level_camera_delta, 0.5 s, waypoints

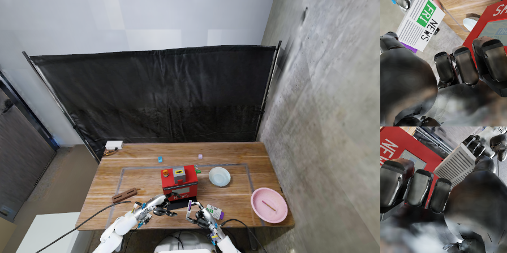R 4 1084 387, -97 -24 11, -10 -7 -99, 64, tips -3 -121 247, -4 -201 248, 13 -140 144, 30 -147 140, 45 -146 122. L -69 1028 401, 91 39 -15, 13 6 99, 85, tips -52 111 240, -53 209 241, -17 145 148, 0 151 137, 18 158 128. Camera 1340, 0 71 71, 100 -1 0

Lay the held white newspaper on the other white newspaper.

R500500500500500500457t500500500i500501500 L561529492497500480503t500500500i500500500
